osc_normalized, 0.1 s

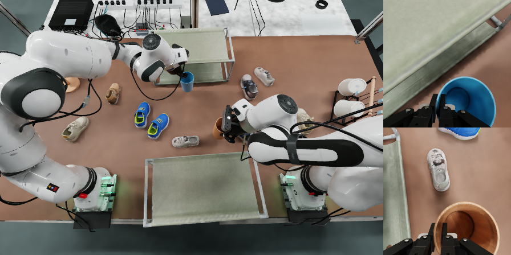R 206 -122 171, 5 39 -92, 99 -13 0, 12. L 559 80 149, 29 -26 -92, -61 -80 3, 7. Camera -50 18 932, 35 1 -94, -1 -100 -1

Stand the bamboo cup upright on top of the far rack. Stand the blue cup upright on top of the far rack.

[0.002, -0.007, 0.010, 0.002, -0.003, -0.001, 1.00, 0.001, -0.001, 0.006, 0.000, 0.000, 0.000, 1.00]
